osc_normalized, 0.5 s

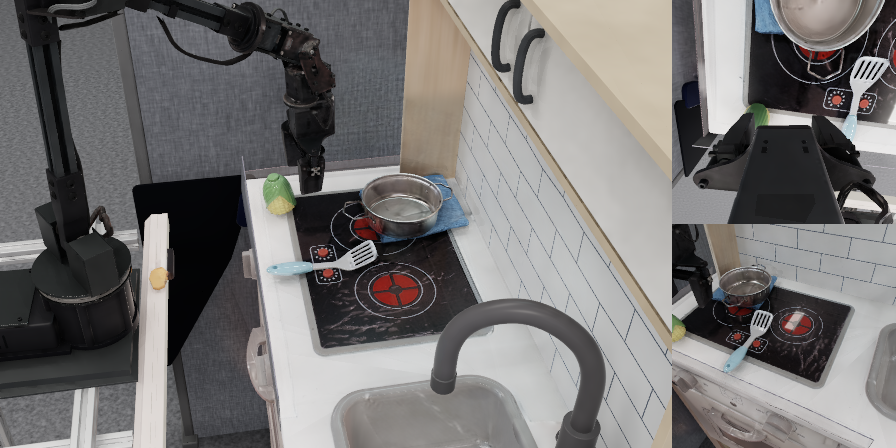R 241 149 83, 2 1 -100, 17 -99 0, 56. Camera 163 -656 645, 11 77 -63, 99 -14 0

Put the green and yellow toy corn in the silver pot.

[-0.113, 0.106, -0.014, -0.006, 0.003, 0.077, -1.00]
